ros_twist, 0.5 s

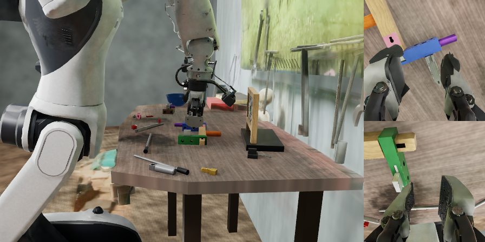R 361 -105 83, -5 3 -100, -25 -97 -1, 28. L 379 116 124, -26 -41 -87, -87 50 2, 38. Camera 214 -1083 336, 10 97 -24, 99 -11 0

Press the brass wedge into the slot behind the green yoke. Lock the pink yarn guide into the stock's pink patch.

right_twist: {linear: {x: 0.028, y: -0.234, z: 0.011}, angular: {x: 0.08, y: 0.21, z: -0.36}}
right_gripper: {position: 0.037}
left_twist: {linear: {x: -0.135, y: 0.136, z: 0.007}, angular: {x: -0.01, y: 0.19, z: -1.16}}
left_gripper: {position: 0.034}
